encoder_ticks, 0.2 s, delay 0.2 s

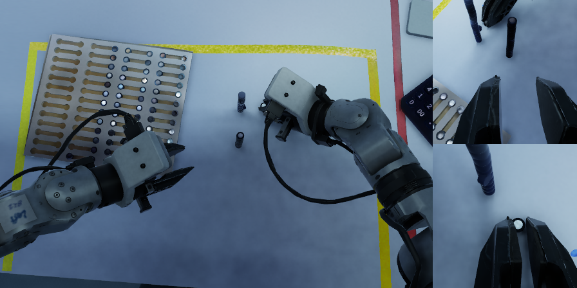R joints -50 -34 49 34 31 14 37, 348 -58 10, 32 66 -68, 89 -45 -1, 9. L joints -74 86 -100 -30 -67 0 -3, 244 64 103, 38 -73 -57, -89 -46 1, 25. Camera 155 -1 689, 19 3 -98, 3 -100 -3
1481,1665,2605,2430,2405,2208,2468,9,1210,3025,912,1712,1290,2045,2013,25

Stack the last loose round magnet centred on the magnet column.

1549,1493,2551,2029,2511,2426,2359,0,1210,3025,912,1712,1290,2045,2013,25
